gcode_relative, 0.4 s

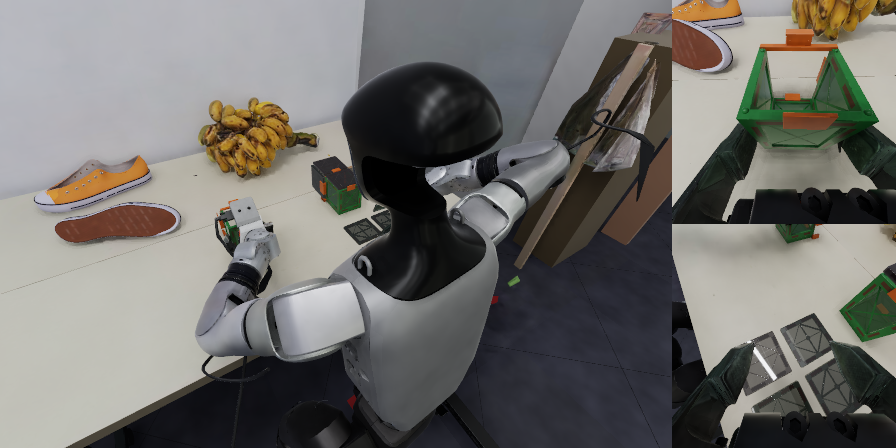R 250 -188 69, 43 59 -68, 85 -52 8, 81. L 422 87 44, 89 -6 -45, -7 -100 -1, 73. Camera -175 232 572, 62 -43 -66, -57 -83 0

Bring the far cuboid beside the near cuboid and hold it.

T1 G91 G1 X44.5 Y-5.8 Z1.7 A7.0 B-5.0 C-30.7 S81.8
T2 G91 G1 X1.1 Y0.4 Z-5.8 A-0.1 B-0.2 C-0.3 S62.4
